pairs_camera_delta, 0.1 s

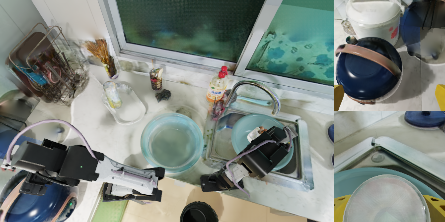R 578 130 945, 82 -15 55, 43 79 -43, 65. L -393 169 572, -79 20 58, 13 -87 48, 94. Camera 972, -1 -49 -87

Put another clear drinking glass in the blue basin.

R: position x=-9 y=+22 z=+25 rotation rx=-2.6 ry=-2.0 rz=+2.2 grip=-41 | L: position x=+0 y=+0 z=+0 grip=+1
